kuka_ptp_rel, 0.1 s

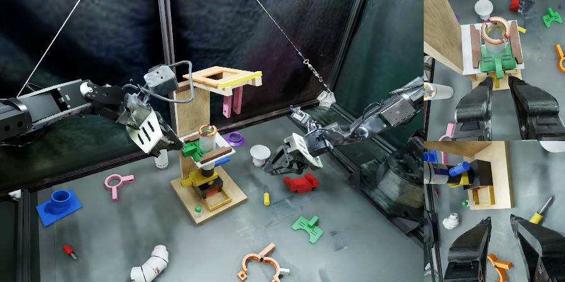R joints -22 -14 62 36 -12 39, 148 -145 102, 39 67 -63, 1 -69 -73, 22. L joints 39 -3 18 -36 42 54, 215 62 220, 3 -70 -71, -100 -6 2, 19. Camera -225 189 633, 67 -32 -67, -42 -91 1

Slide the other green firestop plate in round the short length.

R: PTP_REL {A1 -0.74, A2 -0.53, A3 0.28, A4 1.29, A5 3.51, A6 3.29}
R: GRIP(21.6)
L: GRIP(19.2)
